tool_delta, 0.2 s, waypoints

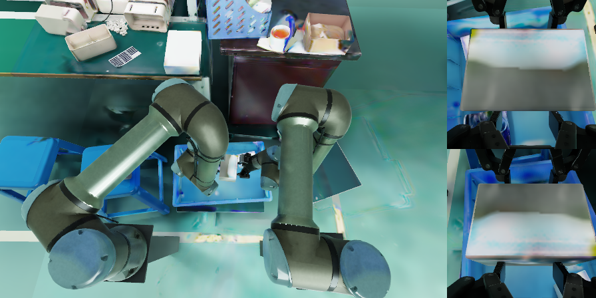R 114 1157 355, -47 88 4, 10 1 99, 61. L -1 1154 370, 33 94 -3, -11 0 -99, 60. Camera 1522, 2 92 38, 100 -2 0

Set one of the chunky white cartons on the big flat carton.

R518504490500501499499 L506494482500502501499
